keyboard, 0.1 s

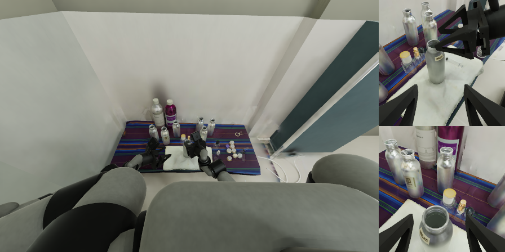R 13 589 416, -49 36 80, 85 -1 52, 59. L -108 551 326, 73 40 56, 61 1 -80, 52. Base. Camera 763, 1 73 68, 100 -2 0

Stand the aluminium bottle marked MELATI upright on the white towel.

R> d6 r7 s12 z12
